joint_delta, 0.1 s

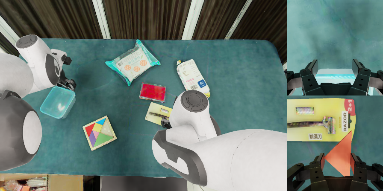R joints 17 7 2 -152 0 159 -10, 401 -113 69, 0 1 -100, -29 -96 -1, 45. L joints 0 33 14 -115 -14 146 -8, 583 403 41, -1 0 -100, -22 -98 1, 61. Camera 203 -8 849, 41 4 -91, 8 -100 -1

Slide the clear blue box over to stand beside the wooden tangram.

R519512520521489490504460 L493468520437485528456500
